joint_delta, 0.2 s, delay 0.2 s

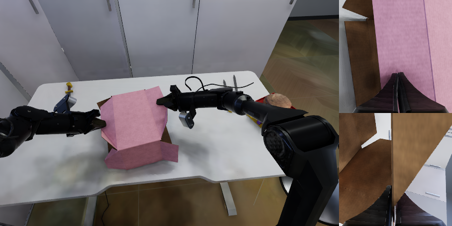R joints 11 113 -76 -89 -59 -37, 424 -9 157, 27 92 -29, -8 32 95, 3. L joints 7 86 -55 -56 48 25, 361 196 135, 48 -52 -71, 5 -79 61, 0. Camera -15 -10 607, 65 -5 -76, -7 -100 0

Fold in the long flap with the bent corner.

R500500500500500500497 L426533530453419524500
